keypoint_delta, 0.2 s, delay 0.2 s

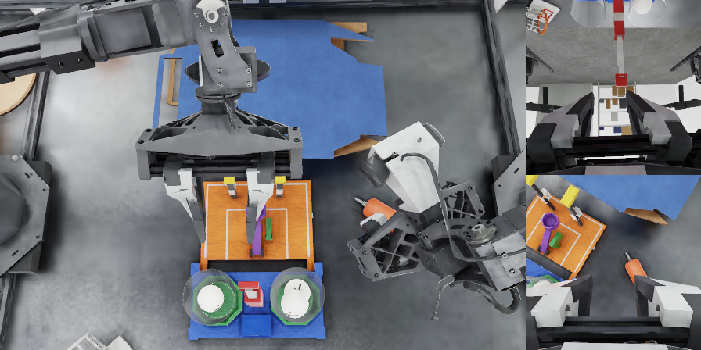R 141 607 136, -22 90 37, 86 0 51, 42. L -48 478 93, 0 69 -72, 100 0 0, 41. Camera 781, -2 95 30, 100 2 0

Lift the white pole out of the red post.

R500500500504501503497501498 L515500491496496497505497497
